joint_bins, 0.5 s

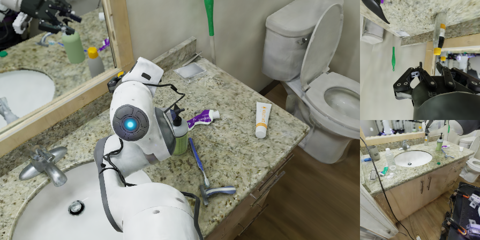R joints -1 60 -57 -80 31 176 12, 622 658 248, 82 36 -44, -46 88 -14, 51. Camera 8 336 879, 60 18 -78, 30 -95 1

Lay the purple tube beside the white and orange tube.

38 72 231 108 101 124 13 144
